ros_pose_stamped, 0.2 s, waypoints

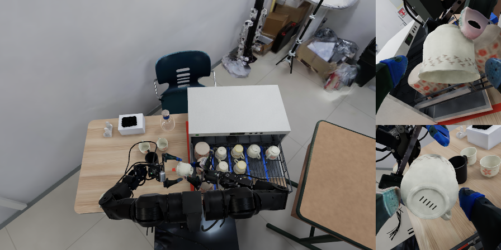R 202 17 243, 38 89 -23, 84 -44 -31, 65. L 207 47 245, -1 -100 -4, -79 3 -61, 90. Camera -129 16 1263, 50 -2 -87, -7 -100 -2
right_pose: {position: {x: 0.2021, y: 0.0171, z: 0.2432}, orientation: {x: -0.716, y: -0.321, z: -0.456, w: 0.420}}
right_gripper: {position: 0.0648}
left_pose: {position: {x: 0.2074, y: 0.0469, z: 0.2449}, orientation: {x: 0.313, y: -0.648, z: 0.621, w: 0.310}}
left_gripper: {position: 0.0899}

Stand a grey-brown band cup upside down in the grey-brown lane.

right_pose: {position: {x: 0.2162, y: -0.0619, z: 0.2637}, orientation: {x: -0.741, y: -0.353, z: -0.474, w: 0.318}}
right_gripper: {position: 0.0237}
left_pose: {position: {x: 0.2148, y: 0.1137, z: 0.2405}, orientation: {x: 0.353, y: -0.640, z: 0.622, w: 0.281}}
left_gripper: {position: 0.0910}
